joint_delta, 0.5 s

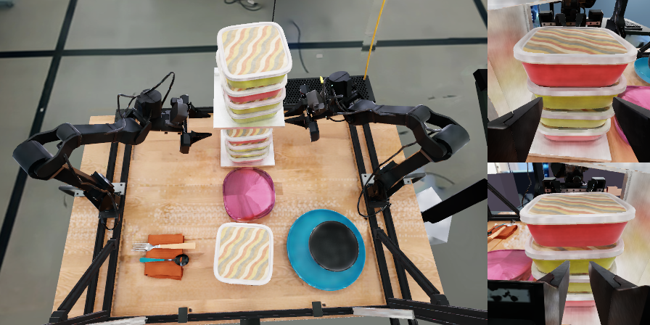R joints -57 88 40 19 -57 -23, 222 -144 186, -6 96 -27, 100 5 -4, 17. L joints 47 86 36 29 41 13, 203 114 188, 6 -96 -27, -100 -7 2, 65. Camera -256 16 968, 38 -2 -92, -4 -100 0

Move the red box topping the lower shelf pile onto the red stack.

R538529522529529528499 L470523525509467484501
